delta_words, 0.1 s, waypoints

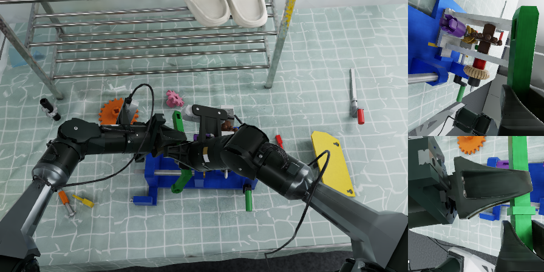R -45 671 268, -47 84 26, 88 46 8, 23. L -61 683 315, 84 49 22, 44 -86 26, 16. Camera 899, -1 90 43, 100 1 0

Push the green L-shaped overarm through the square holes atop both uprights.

R left 3 down 10 near 1 tipnear 1 open 1 L up 1 tipaway 0 close 16
